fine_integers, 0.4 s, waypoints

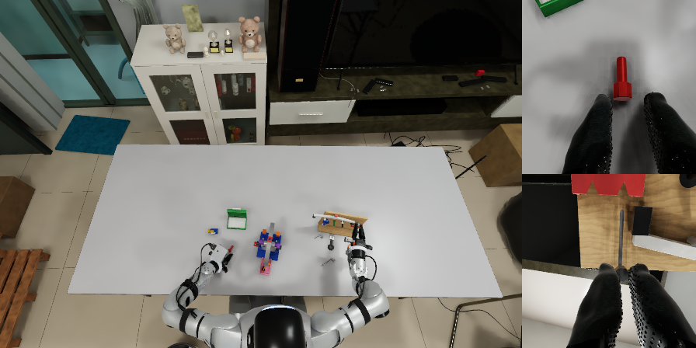R 358 -355 146, 97 -22 -12, 22 98 -1, 9. L 292 178 13, 62 -44 -65, -56 -83 1, 22. Camera 28 42 1169, 49 -1 -87, -1 -100 0
35792,-35529,14637,1801,16806,-1758,884,29234,17786,1272,25228,-7738,11617,2168

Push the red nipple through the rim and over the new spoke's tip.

35786,-35477,14570,1823,16743,-1720,0,29821,17635,1064,25254,-7940,11675,0
